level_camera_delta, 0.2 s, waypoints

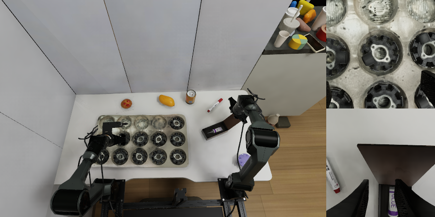R 395 950 501, 11 97 20, 38 15 -91, 29. L -293 937 349, -1 92 40, 100 0 1, 100. Camera 1082, -2 87 50, 100 3 0

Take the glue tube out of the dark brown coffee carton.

R467520482490497507501 L508533519492501499500
